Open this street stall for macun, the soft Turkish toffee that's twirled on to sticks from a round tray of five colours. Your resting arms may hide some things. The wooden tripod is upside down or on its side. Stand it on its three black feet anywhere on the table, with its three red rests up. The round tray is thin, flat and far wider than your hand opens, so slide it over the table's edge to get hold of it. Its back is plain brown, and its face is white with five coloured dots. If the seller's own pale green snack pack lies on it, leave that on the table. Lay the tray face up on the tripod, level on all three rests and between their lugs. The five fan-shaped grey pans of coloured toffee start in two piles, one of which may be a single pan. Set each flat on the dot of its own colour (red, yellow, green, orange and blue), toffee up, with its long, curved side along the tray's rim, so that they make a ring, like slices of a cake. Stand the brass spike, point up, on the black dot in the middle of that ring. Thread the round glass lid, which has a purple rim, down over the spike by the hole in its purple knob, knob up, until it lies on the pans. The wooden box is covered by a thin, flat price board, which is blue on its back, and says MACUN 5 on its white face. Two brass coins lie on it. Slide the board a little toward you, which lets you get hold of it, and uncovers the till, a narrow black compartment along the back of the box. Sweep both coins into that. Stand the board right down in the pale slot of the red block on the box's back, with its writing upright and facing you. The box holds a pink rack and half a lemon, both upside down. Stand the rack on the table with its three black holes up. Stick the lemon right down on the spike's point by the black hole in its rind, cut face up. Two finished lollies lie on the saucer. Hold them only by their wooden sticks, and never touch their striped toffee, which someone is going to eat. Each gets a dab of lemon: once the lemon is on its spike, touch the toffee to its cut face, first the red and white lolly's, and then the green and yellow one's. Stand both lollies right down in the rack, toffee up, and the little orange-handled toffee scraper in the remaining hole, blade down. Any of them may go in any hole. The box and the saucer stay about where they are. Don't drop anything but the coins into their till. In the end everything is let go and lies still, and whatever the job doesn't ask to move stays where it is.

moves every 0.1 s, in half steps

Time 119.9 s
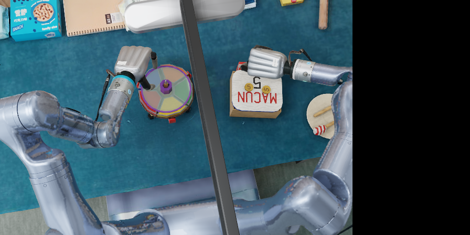C574 R561780374502594534400500506052e598697311 L482750353549587496513498599048e437654296

R503526496
R501520496
R499516496
R499510496
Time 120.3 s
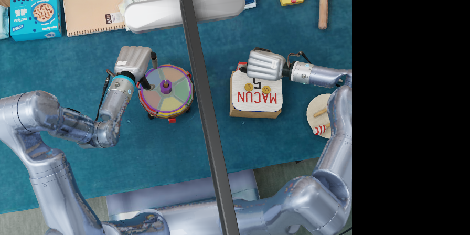C574 R562784374503594534400501506052e598701310 L482750353549587496513498599048e437654296

R499504496
R498502488
R499502482
R502504478
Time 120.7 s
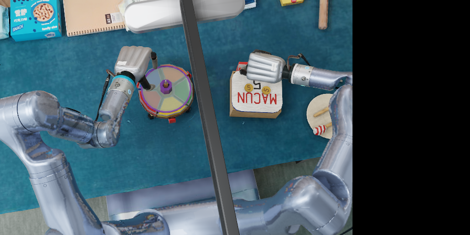C574 R561784372502594535400500506052e599700310 L482750353549587496513498599048e437654296

R500504474
R501506468
R501508468
R502510466
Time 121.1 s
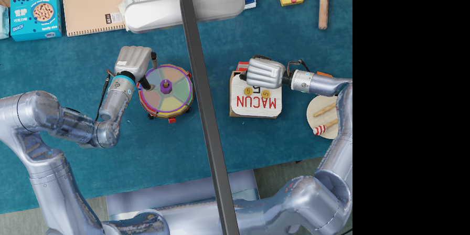C574 R561783368502593536400500506052e601696309 L482750353549587496513498599048e437654296

R502512464
R504514464
R504516466
R505516481
